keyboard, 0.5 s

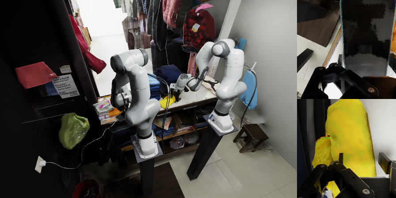R 264 980 1103, -13 97 21, 51 24 -83, 65. L -214 993 916, 0 100 -1, -72 0 69, 83. Camera 999, 0 66 75, 100 0 0

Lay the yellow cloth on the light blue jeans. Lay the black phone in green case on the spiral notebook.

R> r8 x65 L> d1 x44
